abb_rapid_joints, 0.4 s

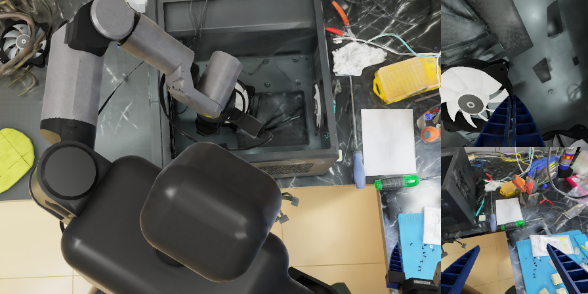R joints 46 -36 -46 -125 75 -58 34, 243 -404 233, 75 33 -57, 39 -92 -1, 102. L joints 93 172 76 -107 -104 -57 -88, 310 121 58, 0 0 -100, -100 -9 -1, 4. Camera -12 -81 1459, 19 11 -98, 50 -86 0
T_ROB_R: MoveAbsJ [46.4,-35.9,-46.3,-125.0,74.7,-58.3,33.8], vmax, fine, tool0;
T_ROB_R: g_MoveTo 102.2;
T_ROB_L: MoveAbsJ [92.7,171.8,75.9,-107.2,-103.8,-57.0,-88.1], vmax, fine, tool0;
T_ROB_L: g_MoveTo 3.8;

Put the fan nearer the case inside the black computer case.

T_ROB_L: MoveAbsJ [93.2,172.3,75.7,-106.3,-104.2,-56.5,-88.1], vmax, fine, tool0;
T_ROB_L: g_MoveTo 0.0;
